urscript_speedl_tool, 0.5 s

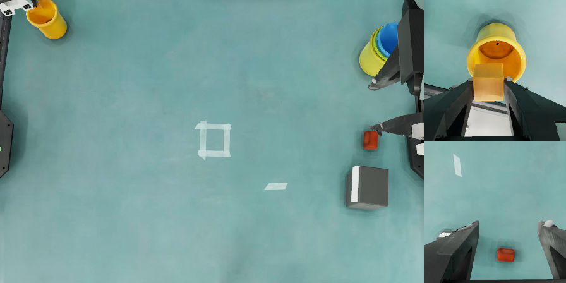R 222 434 142, -40 92 2, 5 0 100, 48. L -325 561 390, 0 100 0, 32 0 -95, 24. Camera 668, 1 98 21, 100 -1 0

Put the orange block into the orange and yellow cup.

speedl(in_tool([0.000, 0.000, 0.000, 0.00, 0.00, 0.00]), a=5) # right
rq_move(71) # right
speedl(in_tool([0.002, 0.009, 0.037, 0.00, 0.00, 0.00]), a=5) # left
rq_move(255) # left
